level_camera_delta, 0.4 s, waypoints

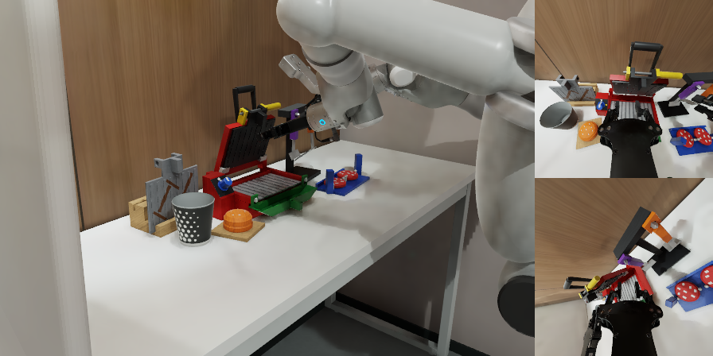R 106 278 1269, -77 55 32, 63 72 27, 30. L 3 279 1121, -70 39 59, 62 -6 78, 36. Camera 467, 0 32 95, 100 0 0

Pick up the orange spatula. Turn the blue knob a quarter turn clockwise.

R528520538531472468501 L476538471497495482500
